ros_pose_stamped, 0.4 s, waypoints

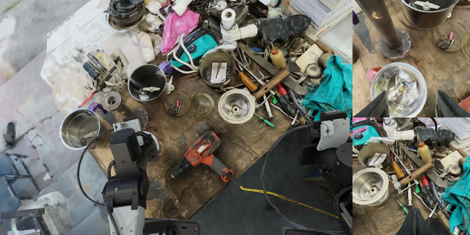R 308 -150 299, 83 16 -54, 19 -98 -1, 0. L 277 298 235, 57 21 -80, 29 -96 -4, 45. Camera 165 67 937, 25 17 -95, 5 -99 -17
right_pose: {position: {x: 0.3083, y: -0.1495, z: 0.2987}, orientation: {x: -0.873, y: -0.081, z: -0.478, w: 0.050}}
right_gripper: {position: 0.0000}
left_pose: {position: {x: 0.2769, y: 0.2985, z: 0.2347}, orientation: {x: -0.938, y: -0.133, z: -0.313, w: 0.068}}
left_gripper: {position: 0.0447}

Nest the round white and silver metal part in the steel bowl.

right_pose: {position: {x: 0.2951, y: -0.1644, z: 0.2872}, orientation: {x: -0.890, y: -0.080, z: -0.447, w: 0.042}}
left_pose: {position: {x: 0.2876, y: 0.2446, z: 0.2249}, orientation: {x: -0.946, y: -0.082, z: -0.309, w: 0.046}}
left_gripper: {position: 0.0497}
